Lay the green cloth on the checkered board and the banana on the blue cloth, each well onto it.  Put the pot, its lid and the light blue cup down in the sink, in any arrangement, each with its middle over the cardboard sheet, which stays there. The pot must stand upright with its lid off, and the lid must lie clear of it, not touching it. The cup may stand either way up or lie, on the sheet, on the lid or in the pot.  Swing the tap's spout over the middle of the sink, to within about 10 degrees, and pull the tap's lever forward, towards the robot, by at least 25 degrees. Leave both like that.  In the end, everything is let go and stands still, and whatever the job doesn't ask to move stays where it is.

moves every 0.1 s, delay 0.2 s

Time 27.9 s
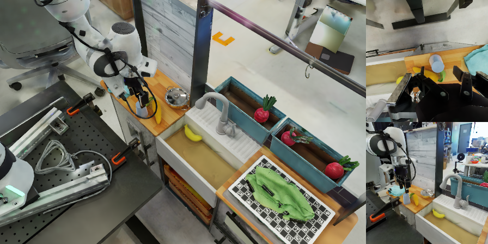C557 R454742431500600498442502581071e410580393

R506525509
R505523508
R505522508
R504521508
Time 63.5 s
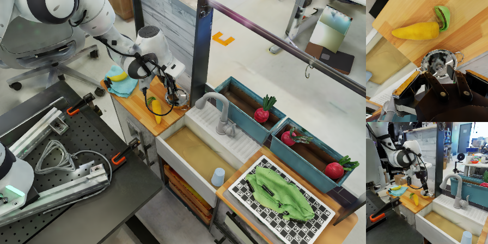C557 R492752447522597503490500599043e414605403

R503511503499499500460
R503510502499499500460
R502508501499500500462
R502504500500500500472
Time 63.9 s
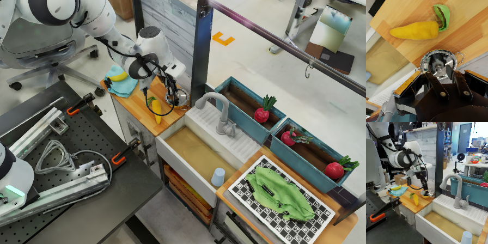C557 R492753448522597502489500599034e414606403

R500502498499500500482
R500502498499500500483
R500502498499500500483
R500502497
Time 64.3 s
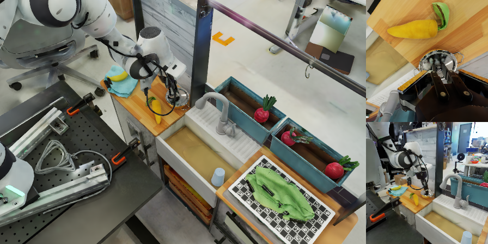C557 R492753449522597503489500599018e415607403

R500502497
R500502497
R500502497
R500502497
R500502497
R500502497
R500502497
R500502497
R500502497
R500502497
R500502497
R500492497
R499483496
R496472485499499500490
R492462474499498501490
R487464461499496501490
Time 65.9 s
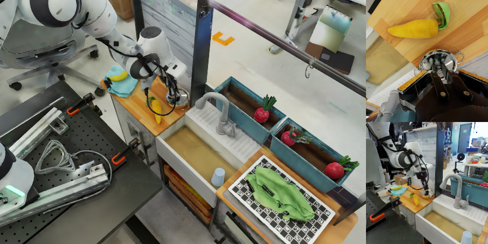C557 R493753448522597502490500599018e415606403

R483469453500496502490
R481476448500495502490
R481481458501496501490
R487484460501495501490
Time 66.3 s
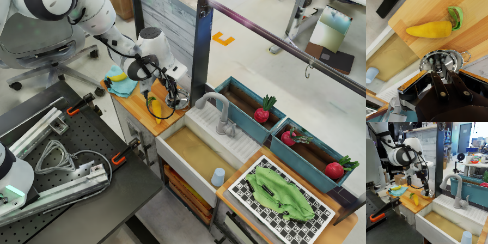C557 R492749436521598500487503599018e416600400

R493486461501494501490
R498488457502494502490
R500487466502495501490
R507488467502495501490
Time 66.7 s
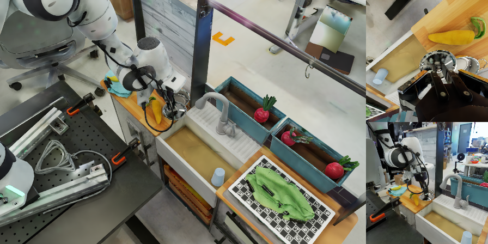C557 R490749426519598499483504599018e420596396

R513490470502494501490
R517493469502494501490
R515492476502495500490
R519494477502495500490
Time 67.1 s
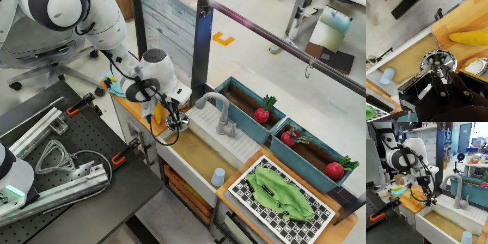C557 R495751412517599499478504598018e428595388

R523497479502495500490
R528500479502494500490
R525501484501495500490
R527506483501495500490
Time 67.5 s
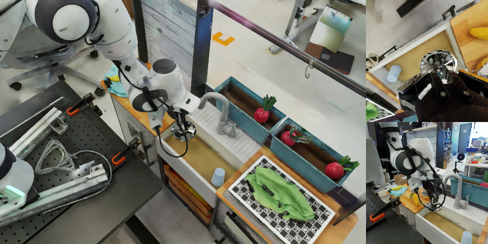C557 R500752404515599500475504597018e433595382

R528509483501495501490
R530512481501495501490
R526510485501496501490
R526516487501495501490
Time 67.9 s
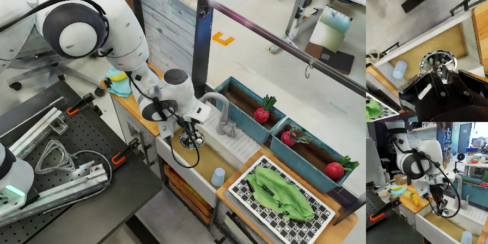C557 R509755395515599500471505596018e440599375

R525522491501494501490
R526529492501494501490
R521524495501495500490
R519528499501496500490
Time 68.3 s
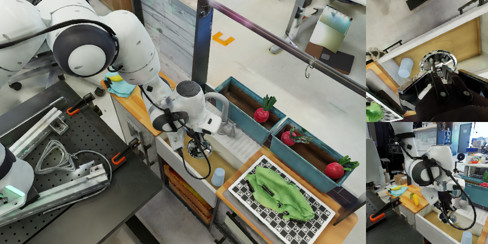C557 R516762388513599500467505594018e445606370

R516528503501496500490
R514528506501496500490
R513525506501496500490
R512520506501496500490
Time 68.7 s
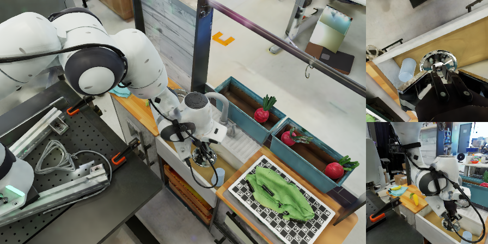C557 R520771385512599499464505593018e448616367

R510515506501497500490
R509511507
R507508507
R506506507
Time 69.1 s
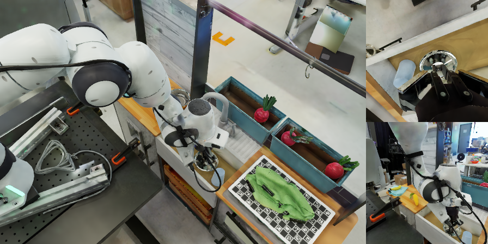C557 R521777385511599499462505592018e448623367

R505505507
R504505506
R504505506
R504502506502499499515
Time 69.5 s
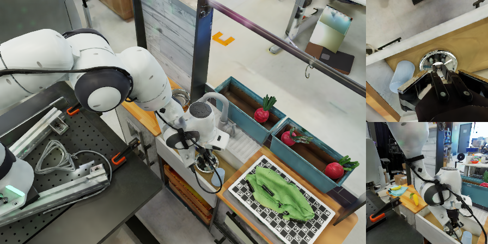C557 R522781385511599499462505592018e448627367

R504499506502499499515
R503497506502499499515
R502497506502498500506
R502496506
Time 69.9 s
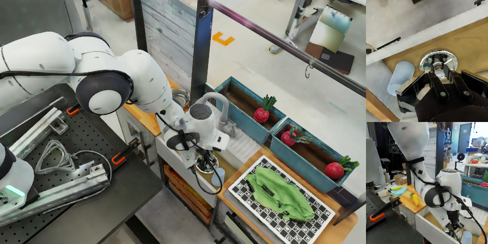C557 R523783385511599499462505592033e448629366

R502496505
R502497503
R500497501
R499498501
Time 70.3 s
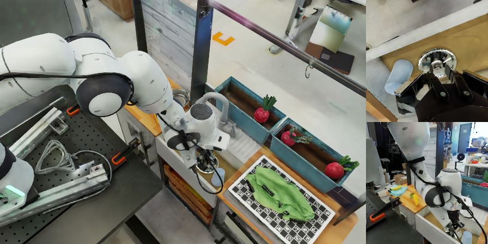C557 R523782386511599501460504592033e449629366

R499498500
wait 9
R498500499
R498500499
hold
hold
hold
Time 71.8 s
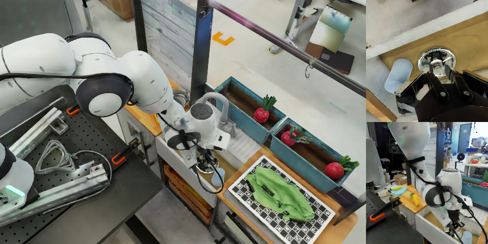C557 R523782387511599501460504592033e449628365

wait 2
R499491501500503499500
R498483501501505499500
R493468504502509499500
R488456507503513499500
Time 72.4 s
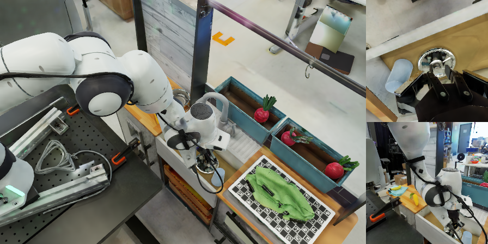C557 R523781387511599501460504592033e449627365

R475447516504517499500
R464443524504520499500
R457451529504520499500
R454460530503518499500
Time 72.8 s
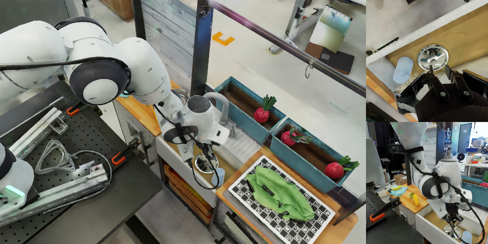C557 R520768390513599503472501596033e447615368

R456469526503517499500
R469480515501513499500
R473482513501513499500
R476481515502514498500
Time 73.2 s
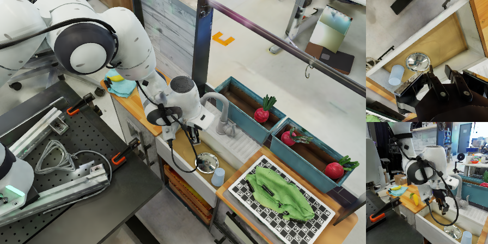C557 R507758401514599505486497599033e441602374

R474479520502515498500
R480482517501512498500
R480482521502512498500
R480482524502514498500
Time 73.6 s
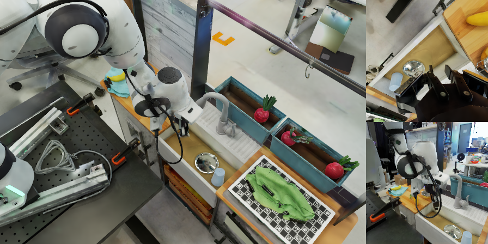C557 R499754407514599506496494600033e437597379

R479481528502516497500
R485485522501513497500
R486485527502513497500
R487486530502514497500
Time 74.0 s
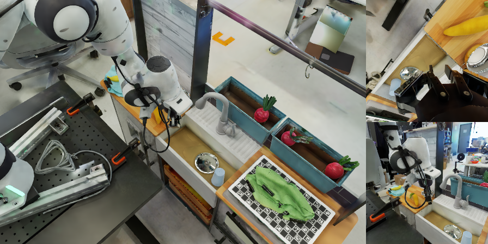C557 R492749415515599507507492599033e430593384

R489486533503515497500
R492488528502512498500
R495491527502511498500
R498493524502510499500
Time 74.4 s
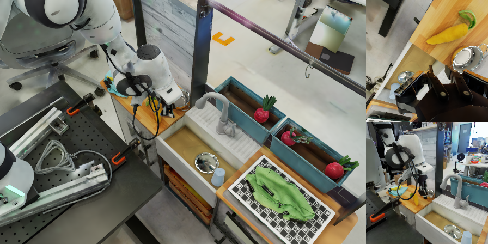C557 R487746424518598507517490598033e424591390

R501495522501510499500
R503496522501509499500
R504497521501508500500
R504498520501507500500
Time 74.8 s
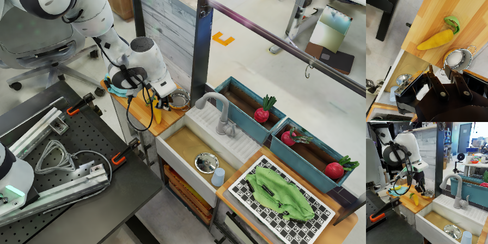C557 R485744429519598507522488597033e419590393

R504500518501507500500
R505500517501506499500
R504501517501506499500
R504502518501506500500
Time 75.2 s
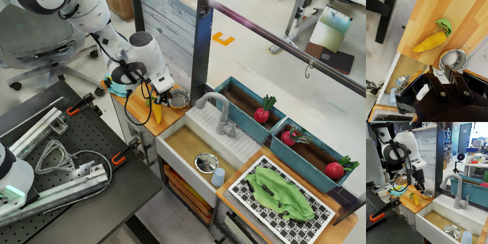C557 R485743433520598507527487596033e416590395

R505503515501505500500
R506503513501504500500
R507504510501504499500
R507505509500504499500
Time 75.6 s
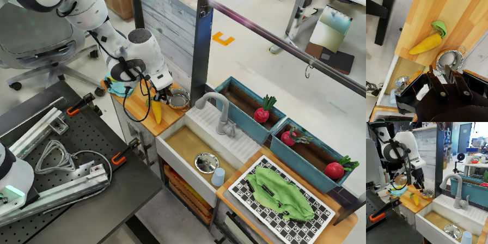C557 R484742435520598508529487595033e415590396

R507505508500503499500
R506505509500503499500
R505505508
R504505506
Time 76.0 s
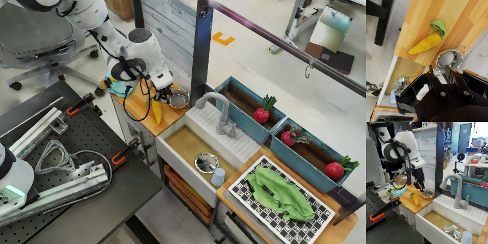C557 R485742436520598507530487594033e414591397

R503504503
R502502500
hold
R500498499
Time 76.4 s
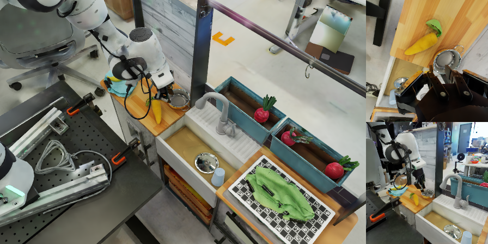C557 R486744438521597507531486594033e413593399

R499498499
R499498500
R498498500
R498498500
R499498500
R499498500
R499498500
R499498500
R499498500
R499498500
R499498499
R499499499
R499499499
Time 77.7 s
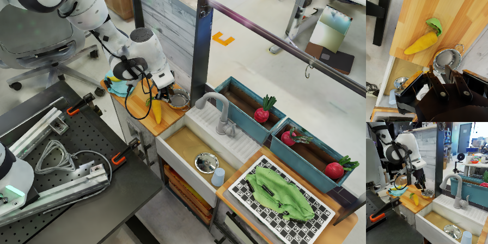C557 R486743438521597507532486594033e413593399

R498500498
R499500498
R501508497503501500500
R504516497507503498500
R508525498509504497500
R512531497509503496500
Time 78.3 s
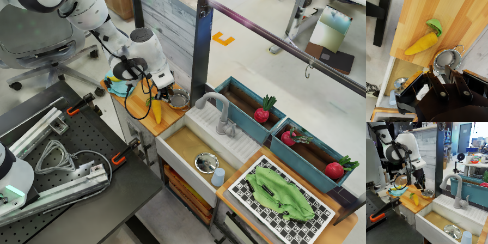C557 R485744438521597509533485593033e416594397

R514534498507503496500
R513531501506502496500
R513528505504501496500
R512524508503500497500
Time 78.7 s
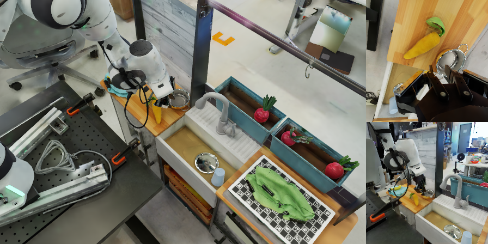C557 R487750435522596515536478590033e423597394

R512522509502499497500
R511520508502499497500
R511520507501499497500
R511520505501499497500
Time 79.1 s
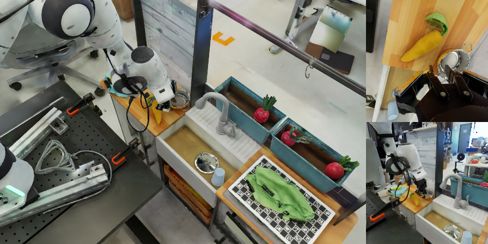C557 R488754436523596516537476590033e426602393

R511520505501499497500
R510517504501499497500
R509515503501499497500
R508512502501499497500
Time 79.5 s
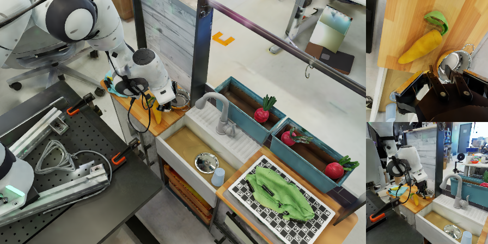C557 R489757437523596516537476590033e427604393

R508511502501499497468
R508510502501499497468
R508510502501499497472
R506509502501499498482
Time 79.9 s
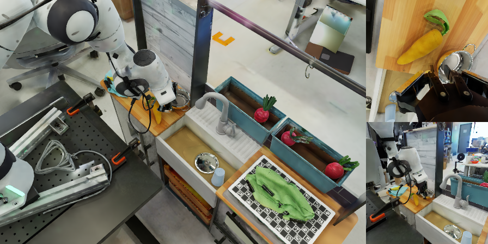C557 R489758437524596516537476590019e427606393

R504507501501500498493
R501506500500500500494
R499506499499500500494
R498506499499500501494
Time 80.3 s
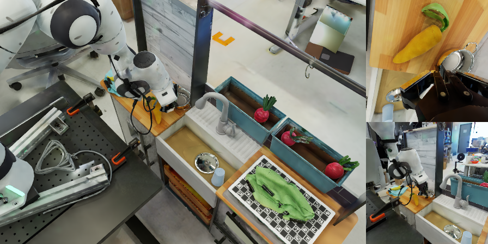C557 R491759438526595518536473590007e428607393

R498506498
R497506498
R497506498
R497506498
R497506498
R497506498
R497506497
R497506497
R496506497
R496506497
R496506497
R496506497
R494497495
R491489492
R488474485499498501494
R484460477499496502494
R488456466498489503494
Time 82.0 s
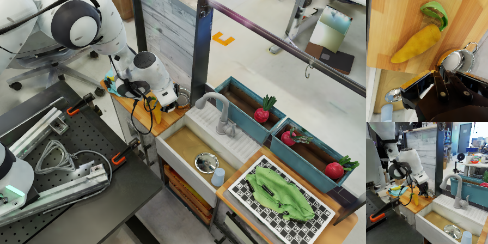C557 R491759438527595518535473590007e429606392

R493455458498482504494
R500463453498477505494
R503473450498475505494
R505482451498474505494
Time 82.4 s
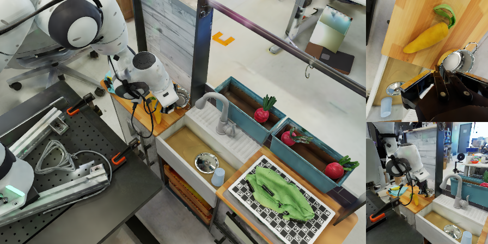C557 R491752432523595520525474593007e433601385

R504488455497474506494
R503493460497473506494
R503496464497473506494
R505499468497473506494
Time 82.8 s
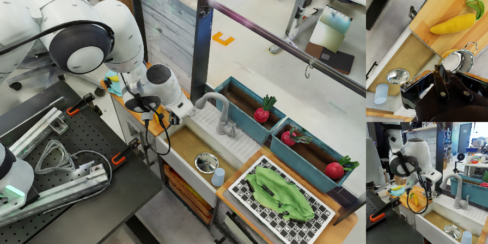C557 R496750418515596524500476597007e443596367

R509502469497473506494
R512509471498473505494
R514517472498473505494
R511529478498478505494
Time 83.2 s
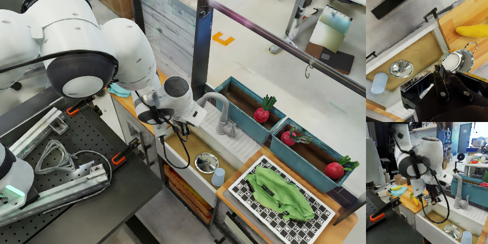C557 R501751406503597525471477593007e448598353

R508539485498482505494
R505545491499486504494
R501547499499491503494
R500543502499495503494
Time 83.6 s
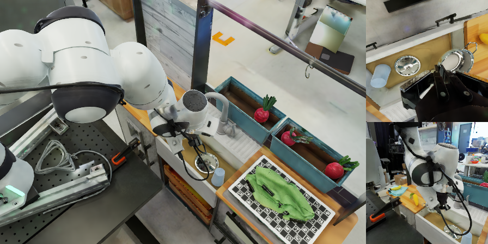C557 R505759399496597524455477587007e452604346

R499537503499497502494
R499530503498498502494
R499522503498498502494
R498517503498498502494
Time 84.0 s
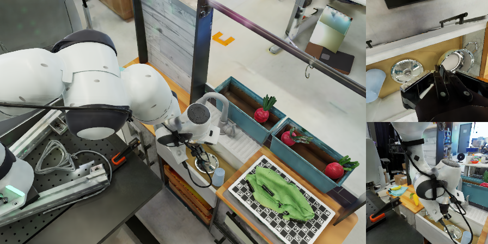C557 R505773399494597525451476584007e454617346

R497513503498498502494
R496510503497498502494
R495509503497498502494
R495508502497498502494
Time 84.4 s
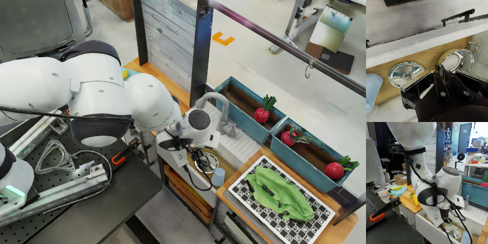C557 R506778399494597525451475584007e454623346

R495509501497498502494
R495508500497498502494
R494505500497498502520
R494504500497498502520
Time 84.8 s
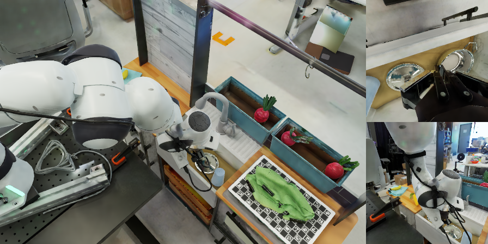C557 R506780399494597525451475584007e454626346

R494504500497498502519
R494503500497498502508
R494501500497498502500
R495499500497498501500
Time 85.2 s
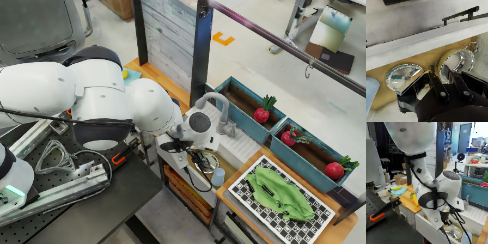C557 R506782399494597525451475584027e454627347

R497499499497499501500
R498499497
R499498497
R499497497
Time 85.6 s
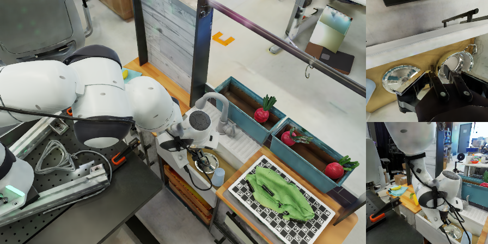C557 R505782400492597523449476583027e454627348

R499497497
R499497497
R498497499
R498497500
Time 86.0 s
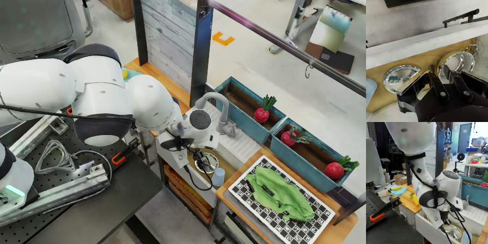C557 R505782400492597523450477584027e454627349

R497498501
R497498501
R497499500
R498499500
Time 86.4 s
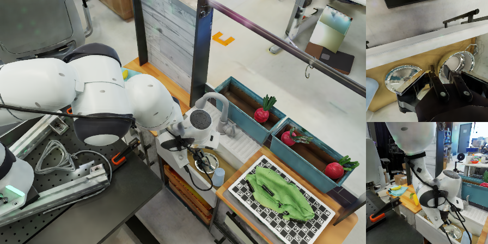C557 R505782399492597522451477584027e454626349

hold
hold
hold
hold
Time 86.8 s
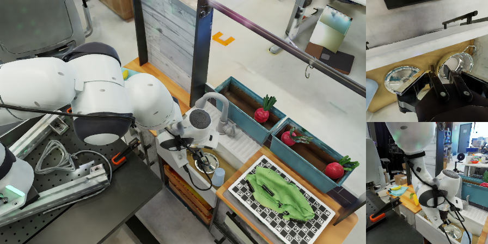C557 R505781399492597522450477584027e454626349

hold
R502492499
R502484499
R503471497
R503460495
R505447492504498498500
R507437491506497497500
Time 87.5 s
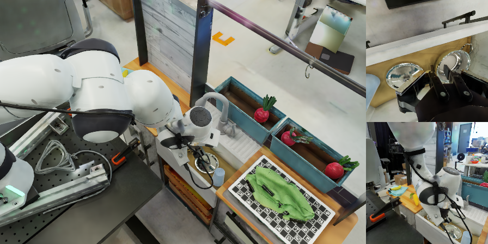C557 R506776399493597522450477584027e454620347

R513431491510495495500
R518428491512493493500
R528433493513491491500
R536439496514490490500
